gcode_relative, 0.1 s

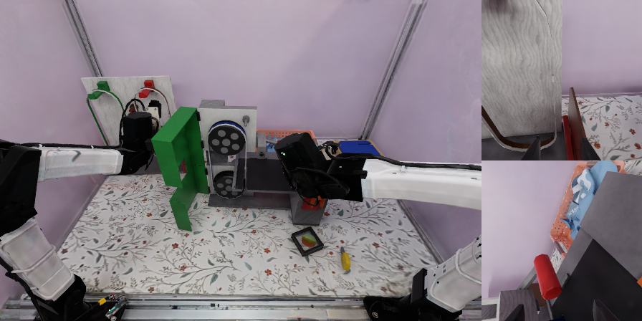R 323 -127 242, 93 3 -38, -33 -40 -85, 55. L 496 268 226, 97 -7 -23, -7 -100 1, 36. Camera -174 6 647, 77 1 -64, 0 -100 -1

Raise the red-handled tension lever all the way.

T1 G91 G1 X1.6 Y0.9 Z-0.3 A1.6 B-0.1 C-0.3 S56.4
T2 G91 G1 X0.0 Y0.0 Z0.0 A0.0 B0.0 C0.0 S35.7
